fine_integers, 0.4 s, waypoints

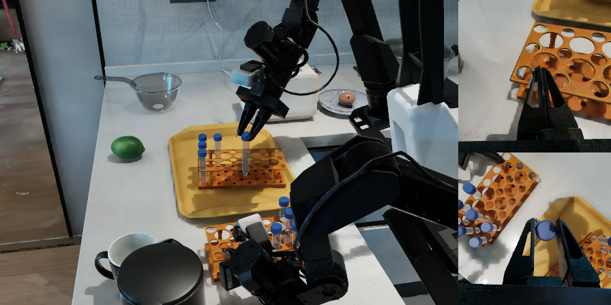R 377 -59 220, 49 43 -75, 67 -74 1, 20. L 430 120 67, 38 -88 -30, -92 -39 -4, 0. Camera 491 745 658, -8 -85 -51, -100 10 0
37677,-5916,21989,-25504,-9828,-9590,2042,42961,11969,6694,17492,-12010,13222,0

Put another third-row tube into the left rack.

34234,5833,19747,-24853,-10723,-9395,976,42286,12238,5232,17941,-11747,12723,0
